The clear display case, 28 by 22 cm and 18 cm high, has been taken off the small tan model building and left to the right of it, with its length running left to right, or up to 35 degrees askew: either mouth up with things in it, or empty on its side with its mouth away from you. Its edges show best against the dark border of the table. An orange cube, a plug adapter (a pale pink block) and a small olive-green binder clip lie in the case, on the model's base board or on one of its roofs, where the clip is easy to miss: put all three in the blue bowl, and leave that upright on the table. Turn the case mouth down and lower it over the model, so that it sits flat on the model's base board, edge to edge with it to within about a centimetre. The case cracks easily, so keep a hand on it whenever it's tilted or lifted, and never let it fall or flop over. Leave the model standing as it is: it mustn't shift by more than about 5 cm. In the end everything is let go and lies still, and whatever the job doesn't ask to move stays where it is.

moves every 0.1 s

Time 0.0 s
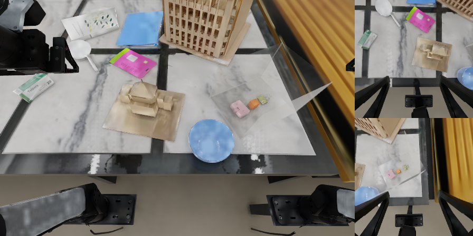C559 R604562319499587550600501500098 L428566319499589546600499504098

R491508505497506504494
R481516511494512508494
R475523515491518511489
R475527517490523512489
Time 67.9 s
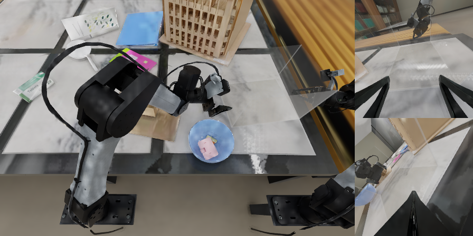C559 R618627355417526549554560559000 L546625346595526520515519403098

R508499502 L491500498
R511500503 L488500498
R513502505 L485501497
R515503505503500498500 L482502496
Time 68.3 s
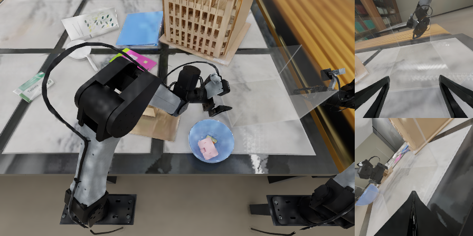C559 R618627355416525547552562559000 L546624346595525519514520403098

R516502505503500498500 L479502496
R517503504503501497500 L479500497
R516503503503501497500 L480497499
R513503502502501498500 L481494501
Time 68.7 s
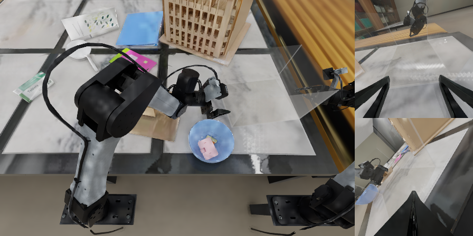C559 R620626356416525547552561560000 L545627343595527517512519403098

R511503502 L482492503
R510504502 L483491503
R509503502 L484491504
R510503502 L484491504
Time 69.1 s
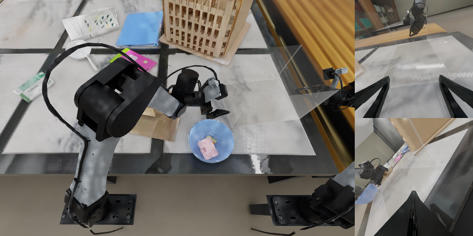C559 R621627356416525547552561560000 L545627343595527517512519403098

R509503501 L484491504
R509503501 L484491504
R509503501 L484490504
R509503501 L487490504
R509503501 L493490502
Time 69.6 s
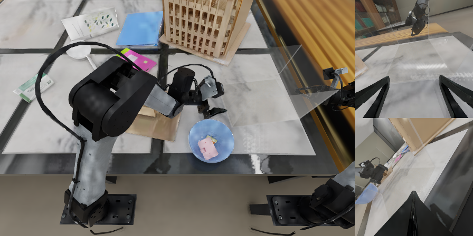C559 R621627356416525547552561560000 L542626344595526518514518403098

R509503501 L495494499
R509503501 L496495499
R508502501 L496495499
R504501501 L496494500
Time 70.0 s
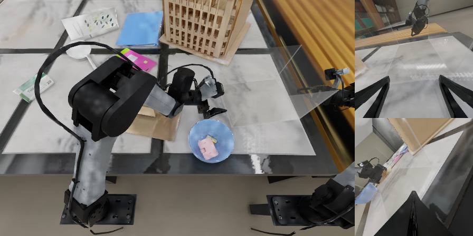C559 R623627356416525548553560560000 L542626344595526518514518403098

L496494500
L496494500
L496494500
L496494500
L496495500
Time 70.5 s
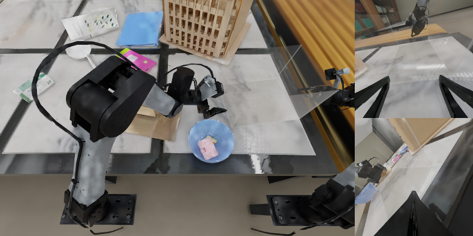C559 R623627356416526548553560560000 L542625344595526518514518403098

L497498501
hold
hold
hold
hold
hold
L500502500
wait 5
R501501500
R502501500
hold
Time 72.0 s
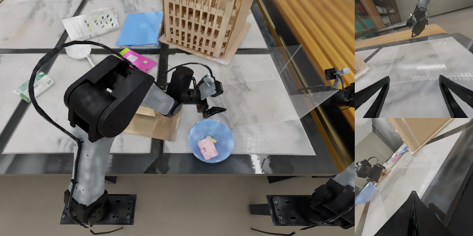C559 R623627357416526548553560560000 L541624344595526519514519403098

hold
hold
hold
hold
